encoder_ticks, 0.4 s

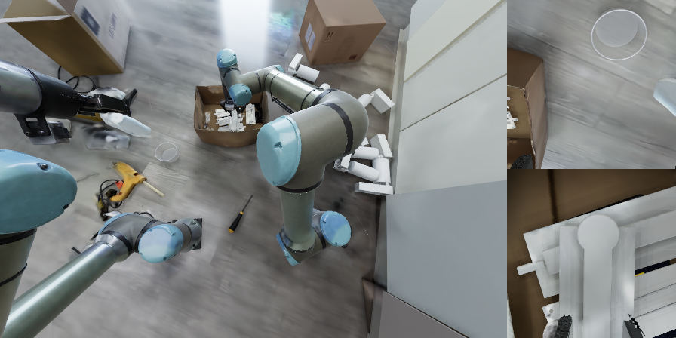R joints 109 -54 80 -117 -90 28, 621 47 75, 0 0 -100, 15 99 0, 34. L joints 72 -127 113 -103 -82 -16, 372 367 423, 46 1 -89, -2 100 1, 88. Camera 76 6 771, 29 -6 -96, -7 -100 4
3289,1439,2959,717,1019,2368,34,2873,606,3329,876,1119,1869,88

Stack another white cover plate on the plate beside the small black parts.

3289,1452,2973,690,1019,2368,33,2873,606,3329,876,1119,1869,88
